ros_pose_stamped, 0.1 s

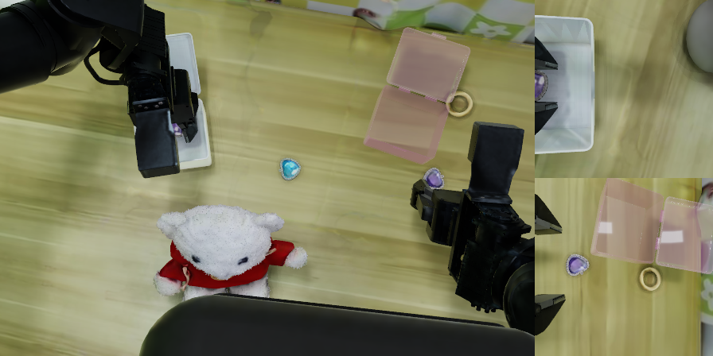R 294 -194 83, 43 0 -90, 0 -100 0, 59. L 345 190 26, -23 -6 -97, -24 97 0, 32. Camera 157 29 920, 15 2 -99, 12 -99 0
right_pose: {position: {x: 0.2943, y: -0.1936, z: 0.0827}, orientation: {x: 0.975, y: 0.000, z: 0.223, w: 0.001}}
right_gripper: {position: 0.0591}
left_pose: {position: {x: 0.3452, y: 0.1897, z: 0.0260}, orientation: {x: 0.121, y: -0.985, z: 0.014, w: 0.120}}
left_gripper: {position: 0.0318}

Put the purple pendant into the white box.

right_pose: {position: {x: 0.2943, y: -0.1935, z: 0.0826}, orientation: {x: 0.975, y: 0.000, z: 0.223, w: 0.002}}
right_gripper: {position: 0.0579}
left_pose: {position: {x: 0.3453, y: 0.1895, z: 0.0261}, orientation: {x: 0.122, y: -0.985, z: 0.014, w: 0.120}}
left_gripper: {position: 0.0238}
